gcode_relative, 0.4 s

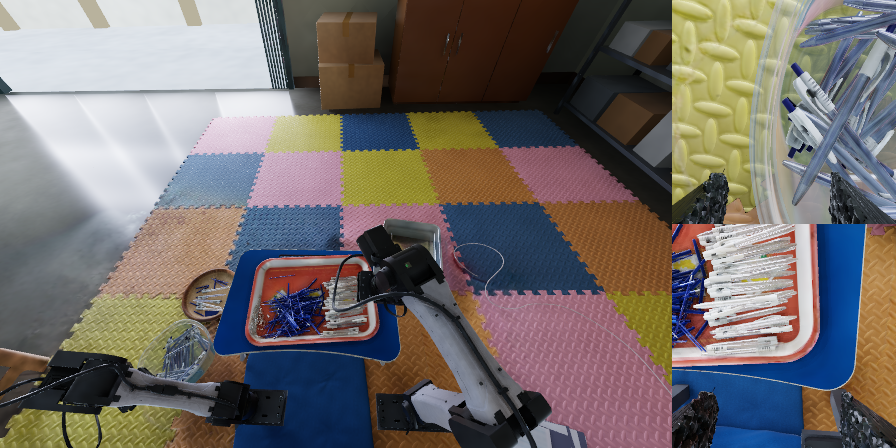R 224 -111 256, 26 9 -96, -1 -100 -10, 62. L 50 611 -122, 20 7 -98, 84 -53 13, 51. Camera -51 -34 862, 63 4 -77, 3 -100 -2

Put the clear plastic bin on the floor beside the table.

T1 G91 G1 X0.0 Y0.0 Z0.0 A0.0 B0.0 C0.0 S61.4
T2 G91 G1 X0.8 Y1.5 Z-10.1 A0.4 B0.0 C0.1 S51.4
